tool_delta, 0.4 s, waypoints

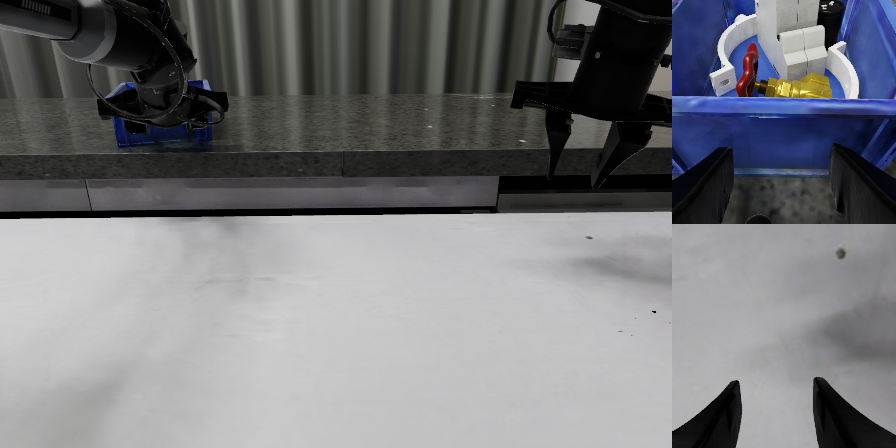R 237 138 467, -1 94 33, 95 11 -30, 35. L -236 126 678, -30 48 83, 94 0 34, 50. Camera 252, 0 38 92, 100 1 0

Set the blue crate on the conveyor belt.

R500500499500499498499 L502500499500501500499
